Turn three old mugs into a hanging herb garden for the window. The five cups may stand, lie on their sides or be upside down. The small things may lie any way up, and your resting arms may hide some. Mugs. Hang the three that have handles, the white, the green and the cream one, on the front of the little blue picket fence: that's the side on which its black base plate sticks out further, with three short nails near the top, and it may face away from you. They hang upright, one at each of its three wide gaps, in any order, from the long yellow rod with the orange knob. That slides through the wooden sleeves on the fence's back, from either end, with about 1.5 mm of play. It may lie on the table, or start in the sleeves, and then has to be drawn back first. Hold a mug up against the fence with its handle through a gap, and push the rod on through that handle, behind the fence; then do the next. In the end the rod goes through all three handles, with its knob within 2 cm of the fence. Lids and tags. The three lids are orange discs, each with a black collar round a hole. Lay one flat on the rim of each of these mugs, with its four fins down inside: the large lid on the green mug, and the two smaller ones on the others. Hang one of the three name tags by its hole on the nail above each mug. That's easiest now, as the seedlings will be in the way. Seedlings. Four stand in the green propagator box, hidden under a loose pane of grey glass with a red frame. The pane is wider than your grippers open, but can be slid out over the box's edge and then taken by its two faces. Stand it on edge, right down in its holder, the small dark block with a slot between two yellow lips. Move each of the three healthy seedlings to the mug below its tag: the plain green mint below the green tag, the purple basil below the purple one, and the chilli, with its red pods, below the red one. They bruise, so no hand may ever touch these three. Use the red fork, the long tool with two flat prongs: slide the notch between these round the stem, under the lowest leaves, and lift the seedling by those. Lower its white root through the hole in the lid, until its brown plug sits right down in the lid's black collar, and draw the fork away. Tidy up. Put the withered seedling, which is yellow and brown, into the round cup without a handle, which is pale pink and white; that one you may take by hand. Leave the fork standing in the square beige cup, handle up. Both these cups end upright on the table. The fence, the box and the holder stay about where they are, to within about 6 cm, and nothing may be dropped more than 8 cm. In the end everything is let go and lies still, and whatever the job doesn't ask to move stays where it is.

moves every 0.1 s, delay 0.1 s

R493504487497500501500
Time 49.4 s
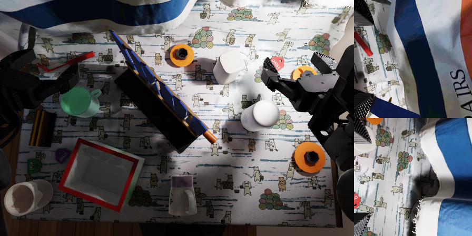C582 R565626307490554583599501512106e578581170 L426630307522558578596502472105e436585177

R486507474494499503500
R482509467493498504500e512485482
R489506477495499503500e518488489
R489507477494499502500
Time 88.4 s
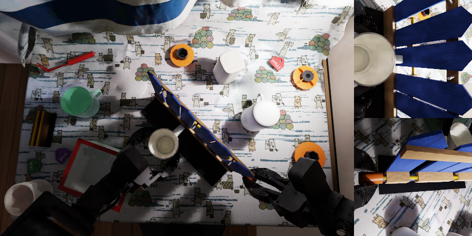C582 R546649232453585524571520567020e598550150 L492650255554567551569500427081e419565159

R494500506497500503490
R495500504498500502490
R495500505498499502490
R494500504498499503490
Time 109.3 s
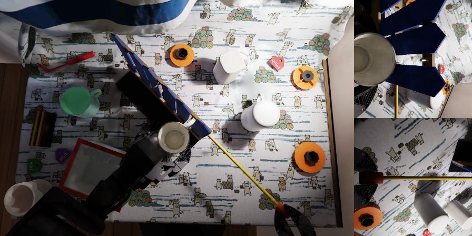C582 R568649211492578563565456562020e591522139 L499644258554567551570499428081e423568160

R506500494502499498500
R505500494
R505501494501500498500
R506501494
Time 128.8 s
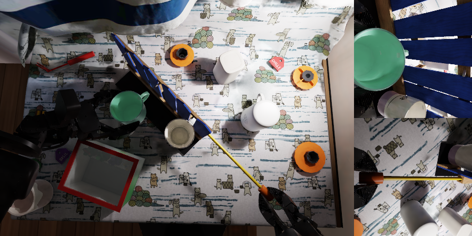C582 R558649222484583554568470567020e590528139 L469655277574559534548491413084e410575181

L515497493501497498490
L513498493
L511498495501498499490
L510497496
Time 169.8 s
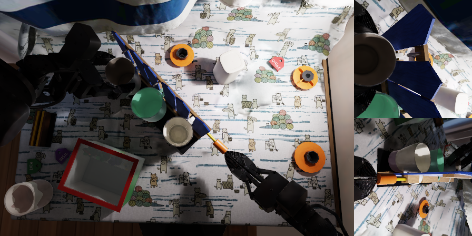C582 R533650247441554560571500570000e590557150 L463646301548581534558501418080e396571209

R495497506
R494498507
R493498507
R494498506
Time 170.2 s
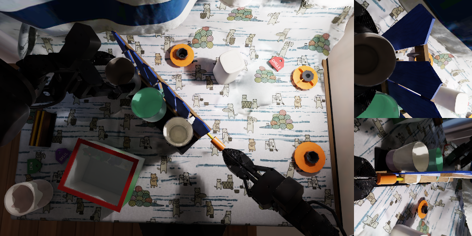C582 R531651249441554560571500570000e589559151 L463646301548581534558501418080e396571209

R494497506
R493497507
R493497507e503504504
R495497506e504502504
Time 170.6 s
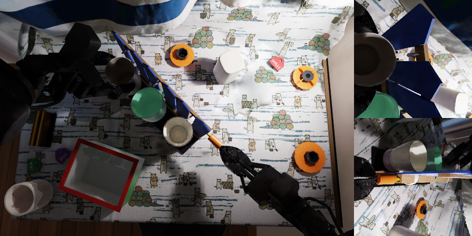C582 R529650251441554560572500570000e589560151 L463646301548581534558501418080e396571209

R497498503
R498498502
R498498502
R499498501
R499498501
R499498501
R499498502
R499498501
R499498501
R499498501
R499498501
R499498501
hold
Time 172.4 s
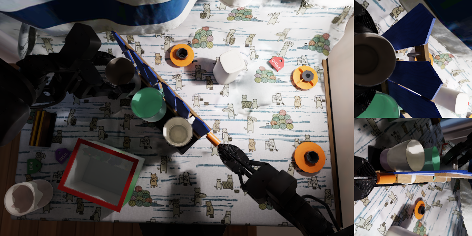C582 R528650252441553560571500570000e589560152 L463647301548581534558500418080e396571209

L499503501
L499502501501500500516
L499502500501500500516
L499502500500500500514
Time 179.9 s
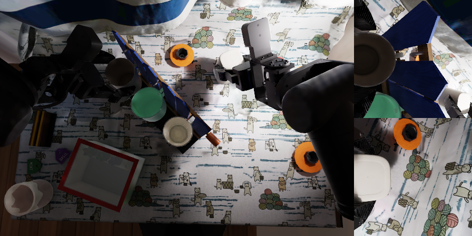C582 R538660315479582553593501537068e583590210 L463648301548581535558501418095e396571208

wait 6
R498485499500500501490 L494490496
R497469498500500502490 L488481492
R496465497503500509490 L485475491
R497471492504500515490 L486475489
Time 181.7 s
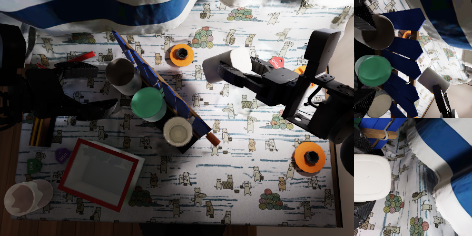C582 R532629303438548562578548541068e590584184 L464622284575560529553472420095e393562188

R499476483504500518490e503488476 L527481488501498481500
R499477484504499518490e503489481 L528480487500498481500
R498477484504498517490 L529479486500498480500
R498476486504498517490 L530480484500498480500e527512477
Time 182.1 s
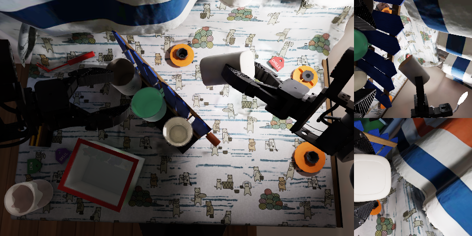C582 R530618296426525563561564547068e590580176 L476613279588536531545459421095e400566179

R499474485505497518490 L529481483499498480500e528511477
R502474483505497517490 L528480483498497480500
R502476480505498517490 L527479482498497480500
R500477479505498518490e501493489 L526479481497497480500
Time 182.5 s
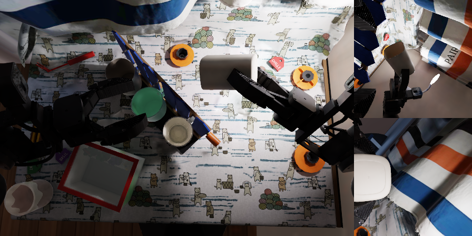C582 R529606289420499560540573555068e589578172 L488604272593511534534447422095e411569171

R498477484504497518490e502496496 L525479482497497480500
R494475487504496517490 L523478484497497481500
R495472486506496517490 L522475488497496481500
R497472482507497517490 L521473491497495480500
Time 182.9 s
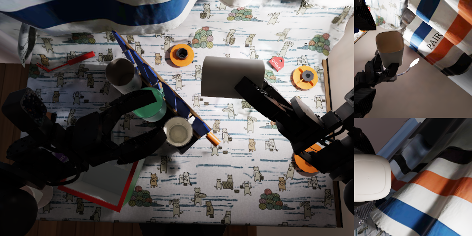C582 R527594282420473554517576563068e587577169 L497594266591487538522436426095e421570164

R497474481507498518490 L521470499499495480500
R495476481506498518490e496499497 L521469507500494481500
R494483487504499514490e502499500 L512480507500496489500e503505504
R494491491502499508490 L504493502500499496500e486500507
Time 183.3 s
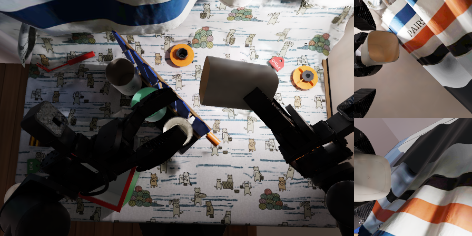C582 R525584275428450549498572570068e584577168 L505582267583466545511432428095e429572161

R495494495501499505490
R497494497502500505490
R498494497502500505490
R498494497502500504490e508500504 Le490500505
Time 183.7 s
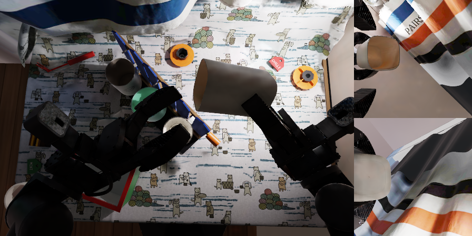C582 R524582273431444547492570571068e584578168 L505583266583466544511432428095e426572163

R498494498502500504490e510500505 Le489499505
R496497497501499503490
R498498499
hold
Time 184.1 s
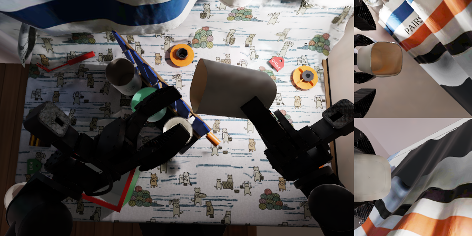C582 R523580272433441546489568572068e585578169 L505583266583466544511432428095e424572164

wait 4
L509495506501500500500
L516491510502500501500
L513491507
L511492506
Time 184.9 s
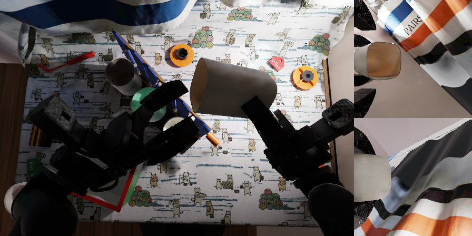C582 R523580272434441546489568572068e585578169 L509581269583466544511433427095e425574166

L513494506
L513492506e497506509
L507495503e493503508
L506496501
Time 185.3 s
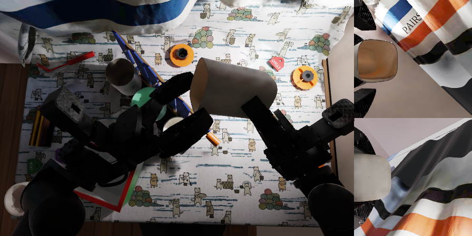C582 R523580272434441546489568572068e585578169 L512579271583466544512433427095e426576168

L506497502
L507496503
L507496504
L507495503
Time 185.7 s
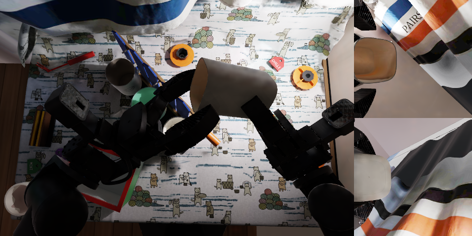C582 R523580272434441546489568572068e585578169 L515578273583466544511433427095e425577170

L506496503e496503506
L504497501e495502505
L502498500
L500500500500500500460
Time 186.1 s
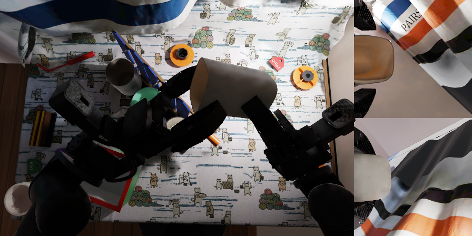C582 R523580272434441546489568572068e585578169 L516577273583466544511433427095e425578171

L500500500500500500460
L500500499500500500460
L500500499500500500460
L500500499500500500460
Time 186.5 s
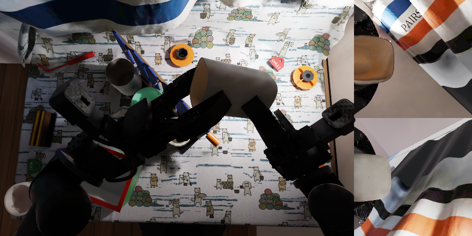C582 R523580272434441546489568572068e585578169 L516577273583466544511433427069e425578171

L500500499500500500460
L500500499500500500460
hold
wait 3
R500500500500500500526
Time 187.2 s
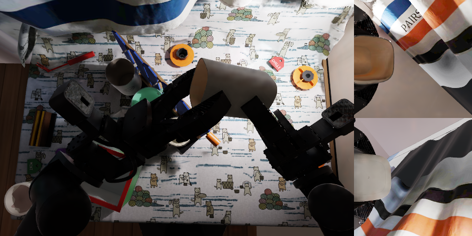C582 R523580272434441546489568572068e585578169 L516577273583466544512433427069e425578171

R500500500500500500526
R500500500500500500523
R500500500500500500511
hold
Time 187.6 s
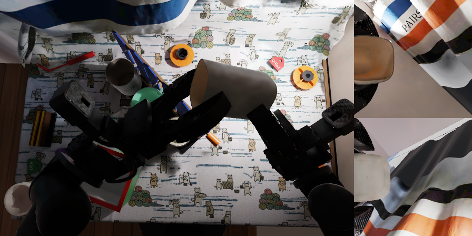C582 R523580272434441546489568572091e585578169 L516578273583466544511433427069e425578171

hold
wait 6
R509507494
R518515488
R522523486499500498500
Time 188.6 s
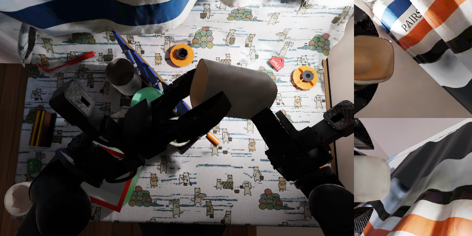C582 R526582270434440545488567573093e586577169 L516577273583466544511433427069e425578171

R522523487498501497500
R524529501495507489500
R526535513492513482500
R528536517491515479500 L501504494501501502490e492498501
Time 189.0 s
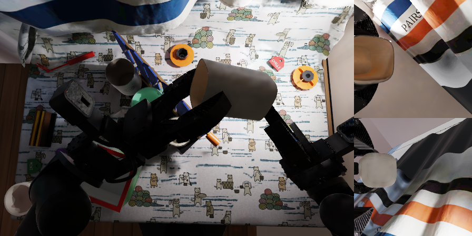C582 R536594271431453555506572569093e589574166 L516577273583466544511433427069e424577171

R528535517491514478500e508486488 L501509488501502504490e489495500
R529535518492514478508e507488490 L502518479502504507490
R529535517492515478508 L503523473502505509490
R529536517491515479507 L503531466502506513490
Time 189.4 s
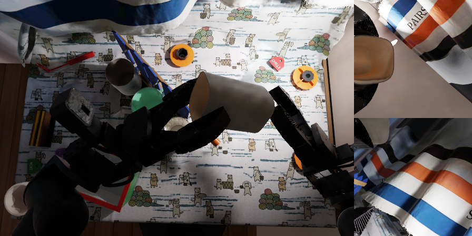C582 R548609279435484574544572554097e590570162 L517582266588472539513437423069e419574170

R530535517491514479500 L503536460504507516490
R531534518492514479500 L501538459505508518490
R531533518492514479500 L499540461506509519490
R532534518491514480500 L497543467508508521490
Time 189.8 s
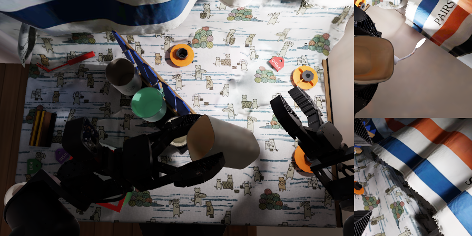C582 R559623286450510586571561535101e589569160 L518596252595490529519446418069e413569168

R533534519490514480500e502504505 L496546471508507522490e489489497
R534533519490515481500e504506509 L495548475508507523490e492491498
R532532519489514481500 L493550479509506524490
R532533519488514483500 L493550482509505524490
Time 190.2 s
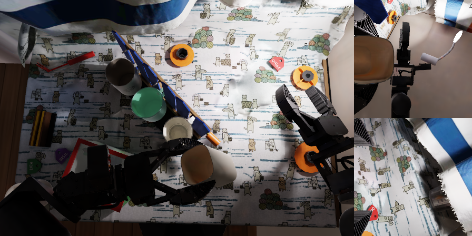C582 R577640294481539590593536504101e589572163 L515618241596523519525468409069e408565168

R534530520488514484500 L494550482508505524490
R536531520486514486500 L493550483508506524490
R536530520485514488500 L493549484508505524490
R532524519486512490500 L494543486506504521490
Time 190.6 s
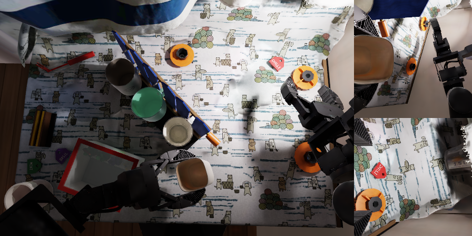C582 R591653300507556583597516481101e588577171 L512637235585550517526487404069e407564169

R527520517487510493500e506515534 L496536487504503517490
R520514513491507496500e508509527 L497525492504502512490
R514509510494504496500 L498518493502501508490
R507506504497502498500 L499510497501501505490
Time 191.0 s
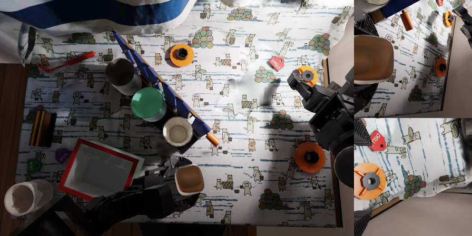C582 R602661305525568569594501465101e589583182 L510651230572568517524500403069e408566169

R501501502 L500504499
hold
hold
hold
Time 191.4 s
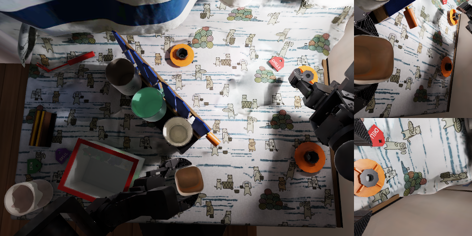C582 R602661306525568569594501465101e589584184 L510652230570569517523500403069e409567169

L500505500
L500509500
L499510500
L500506500
L500505500
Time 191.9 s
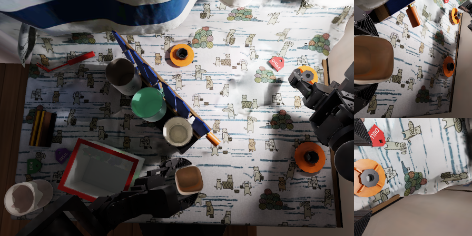C582 R602661306525568569594501465101e589584184 L510655230570569517523500403069e410568170

L500507500
L500508500
L500508500
L500505500
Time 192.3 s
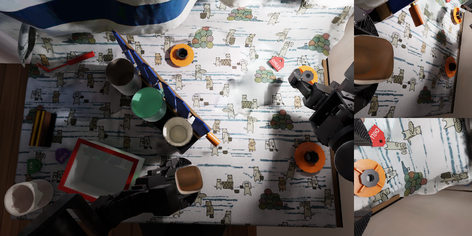C582 R602661306525568569594501465101e589584184 L510657230570569517523500403069e410569170

L499502500
L500500500499500500519
L500500500499500500519
L500500500500500500517
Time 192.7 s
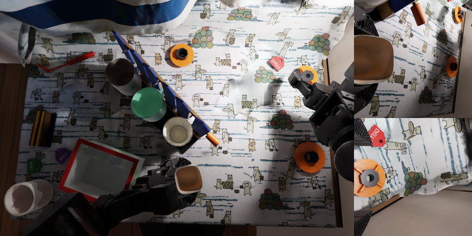C582 R602661306525568569594501465101e589584184 L510658230570569516523500403080e411569170

L500500500500499500508
hold
hold
hold
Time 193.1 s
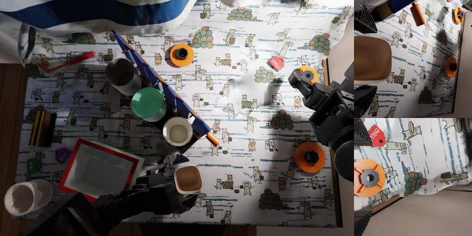C582 R602661306525568569594501465101e589584184 L510658230570569517523500403087e411569170

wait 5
R501506503
R502513506
R503516507
R502516507
R502514507
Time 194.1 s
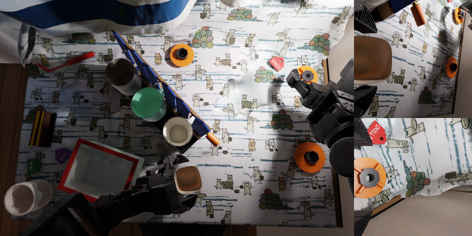C582 R603667308525568569594501465101e589585187 L510658230570569517524500403087e411569170

R501512507e503502511
R501509506e504501510
R502505503
R501504503
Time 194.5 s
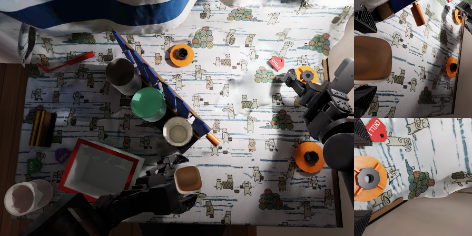C582 R603670310525568569594501465101e589586191 L510658230570569517524500403087e411569170

R501505504
R502507504
R501507504
R501506504
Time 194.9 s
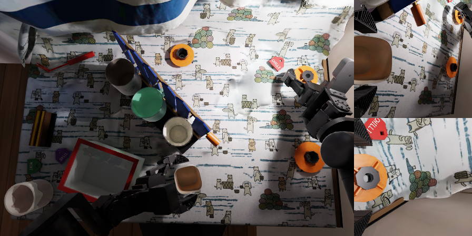C582 R604673310525568569594501465101e589586192 L510658230570569517524500403087e411569170

R500503503
Re504499503
R499500501500500500460e504499502
R501499501500500499460
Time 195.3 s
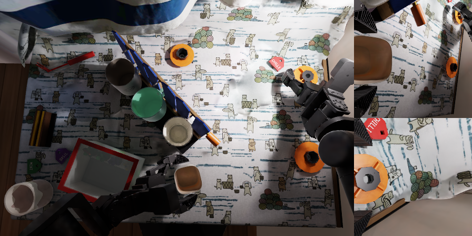C582 R604674311525568569594501465097e589586193 L510658230570569517524500403087e411569170

R501499501500500499460
R500499502500500500460
R500499502500500500460
R501499502500500500460
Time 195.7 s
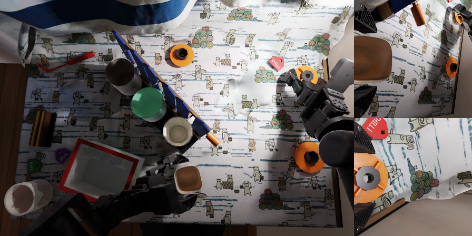C582 R604674311525568569594501465081e590586193 L510658230570569517524500403087e411569170

hold
hold
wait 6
R498485499 L492489498
R496470499501500501490 L485478496
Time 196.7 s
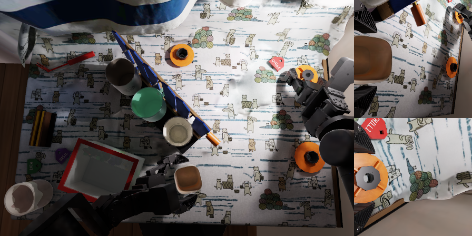C582 R604672311525569568594500465081e590586192 L509656230570569517524500403087e409567170

R484469499503499507490 L481474495
R473479496503499513490 L482474495
R477488495502500511490 L487482497
R477488495503500511490 L494481508496500495500
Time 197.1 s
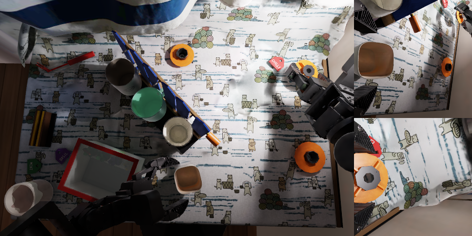C582 R596662311516569571593514466081e591584187 L503647229570569517524500403087e403560168

R472486495504499513490 L497476519493498490500
R476488495503500511490 L496479523496498491500
R480488495502500511490 L497479522497498491500
R478487495502499512490 L498475523496498490500
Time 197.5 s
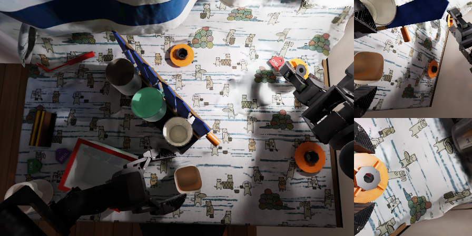C582 R586657310503567574589532468081e589583183 L502637235579559513526486404087e401560170

R478487495502499512490 L497473526496497490500
R477488495502500512490 L498472526497496489465
R479487495502500512490 L498472526497496489465
R478487495502499513490e505494492 L498472526497496489471
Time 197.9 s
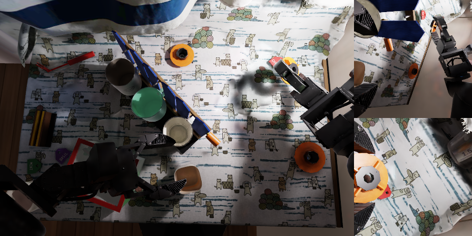C582 R578652308492564576583546470081e589582180 L502627244587548514527477407072e402561171

R479487495502499513490e507494493 L498473526498495489489
R479487494502499513490 L498472525498495488500
R480488494501499512490 L497475522497496489500
R481487494501500512490 L498476524498496489500
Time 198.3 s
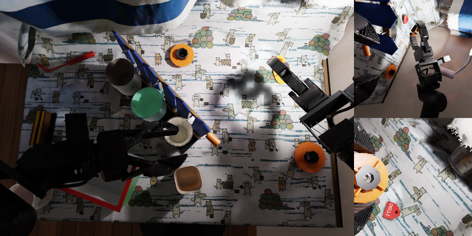C582 R568646306477559578572564473081e590581177 L502614254593531518529467410053e405565171

R479485494501500514490 L499475526498495488500e515515501
R481487494501499512490e503496495 L499478523498495489500e515514501
R482487495501499512490e505495495 L500480525498495488500
R479485493501499514490 L501480527497496487500
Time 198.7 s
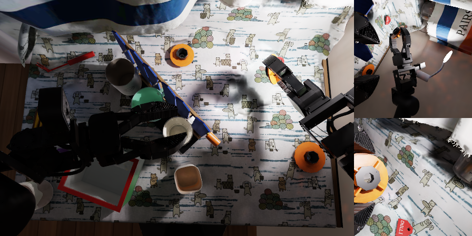C582 R561640305468553579560576474081e589580175 L502605262596517523528459413053e409569172

R482488494500500512490 L501484524498497489500
R483488494500500512490 L503485526498497489500
R481484494500500514490 L505484529497496487500
R483487494500500512490e504496496 L506486526498497489500
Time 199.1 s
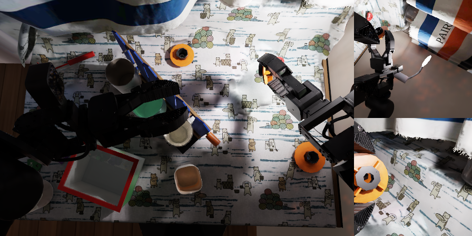C582 R552633303456544579542587475081e589579174 L503596275596499529525450417053e416577177

R484487495500500512490e506496497 L506486526498497489500
R481486493499499513490 L507484530498497487500
R482487493499499512490 L506486527498497488500
R480484493499500514490 L503493514499499494500
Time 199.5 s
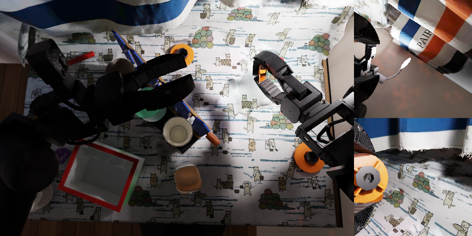C582 R546627301449536578526593475081e590578172 L506590286593484534520444420053e422583183

R476480492498500518490 L502499504
R474477491497499519490e501497496
R476477491497499519490e503497496
R476477490496499518490
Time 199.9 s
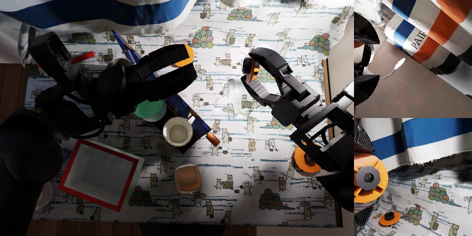C582 R537617299441523578500596472081e588578171 L506590287593483534519443420053e423584185

R476477490496500518490 Le493498502
R475474490496500519490 Le493498502
R475475489495499519490e501496495
R478475490495499517490e505495495
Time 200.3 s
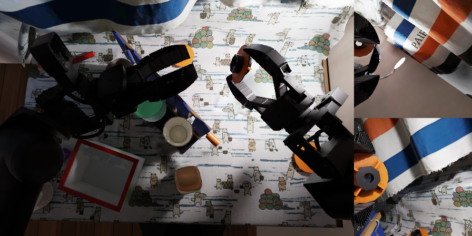C582 R528607296437511577474591466081e586577169 L506590287593483533518443420053e422584185

R480480490495499514490
R483483491496499511490
R491491495498499506490
R493492496498500505490e507497500
